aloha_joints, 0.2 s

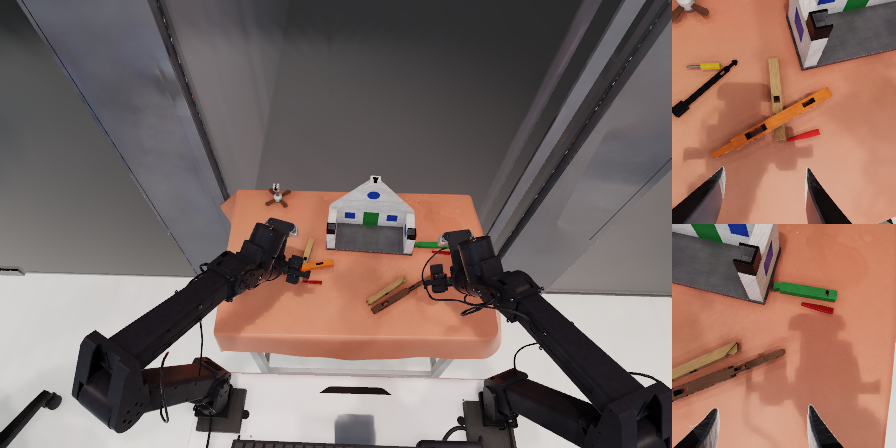R joints 23 59 40 -32 5 9, 267 -210 159, 56 14 -81, 20 -98 -3, 48. L joints -29 66 45 -30 -7 -9, 283 170 161, 56 -20 -81, -30 -95 2, 48. Camera -172 36 991, 57 2 -82, 3 -100 0
[-0.499, 1.147, 0.788, -0.528, -0.128, -0.165, 0.58, 0.404, 1.025, 0.691, -0.561, 0.084, 0.160, 0.59]

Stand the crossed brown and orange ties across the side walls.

[-0.561, 1.214, 0.804, -0.511, -0.260, -0.385, 0.47, 0.504, 1.132, 0.723, -0.570, 0.200, 0.425, 0.36]
